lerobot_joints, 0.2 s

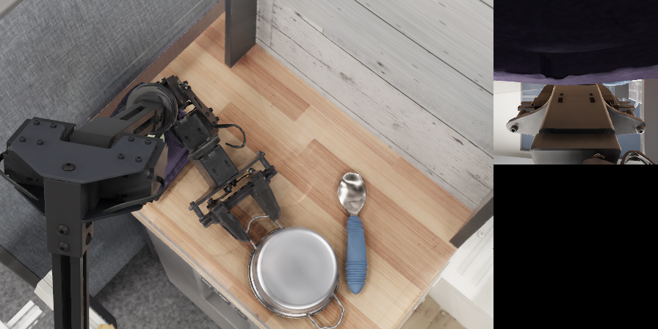R joints 31 36 16 -43 90 -28, 266 33 25, -14 -88 -45, 99 -16 0, 37. Camera 88 -114 763, 28 25 -93, 67 -75 0
{"j1.pos": 31.3, "j2.pos": 36.5, "j3.pos": 16.4, "j4.pos": -42.6, "j5.pos": 90.3, "j6.pos": -28.1, "grip.pos": 65}

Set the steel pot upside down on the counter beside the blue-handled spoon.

{"j1.pos": 31.3, "j2.pos": 36.5, "j3.pos": 16.5, "j4.pos": -42.5, "j5.pos": 90.4, "j6.pos": -28.3, "grip.pos": 89}
